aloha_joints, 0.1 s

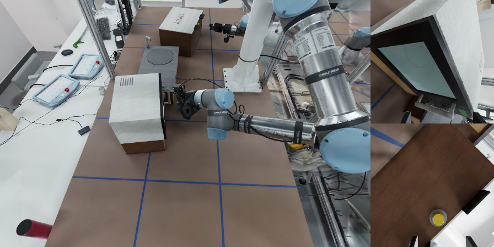R joints -23 -88 121 -196 34 71, 233 -439 186, 97 -24 0, 17 69 70, 71. L joints -55 -69 -113 -175 -103 237, 452 493 316, 66 -49 -57, 46 -34 82, 87. Camera 380 1125 1014, 2 -57 -82, -100 -4 0
[-0.966, -1.201, -1.978, -3.055, -1.790, 4.133, 0.99, -0.395, -1.532, 2.104, -3.416, 0.601, 1.247, 0.81]

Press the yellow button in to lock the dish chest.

[-0.966, -1.201, -1.978, -3.055, -1.790, 4.133, 1.00, -0.396, -1.530, 2.104, -3.418, 0.602, 1.258, 0.99]
